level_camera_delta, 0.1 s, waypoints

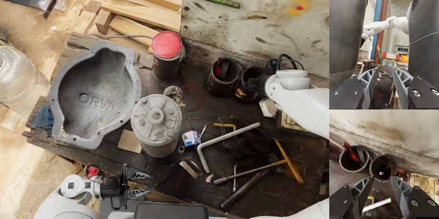R 329 882 387, -1 88 47, 100 0 2, 40. L -46 920 52, 98 -18 4, 1 -16 -99, 27. Camera 1060, 0 95 32, 100 0 0

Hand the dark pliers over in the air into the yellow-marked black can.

done
